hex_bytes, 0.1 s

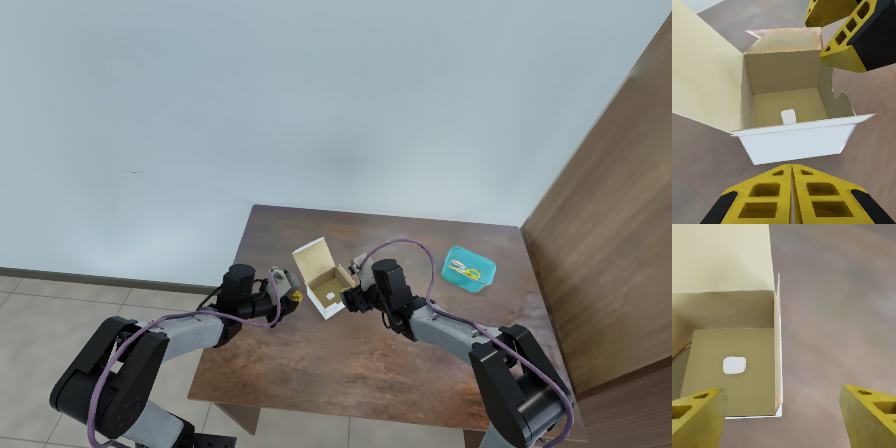R 74 786 437, -45 63 63, 81 1 58, 64. L -79 780 398, 78 47 42, 48 -2 -88, 0. Camera 864, 2 77 64, 100 -3 0

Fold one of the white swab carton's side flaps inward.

8008008008008008005537FE8047FE800800800FFF
